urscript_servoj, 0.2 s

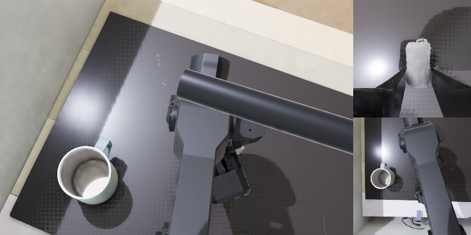R joints 12 67 43 -60 13 62, 191 4 78, 14 -19 -97, -77 -63 1, 30. Camera 15 12 825, 26 10 -96, 36 -93 0
servoj([0.2146, 1.1763, 0.7441, -1.0437, 0.2184, 1.0883])
rq_move(165)

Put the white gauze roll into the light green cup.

servoj([0.3365, 1.2091, 0.9316, -1.2423, 0.0782, 1.1053])
rq_move(180)
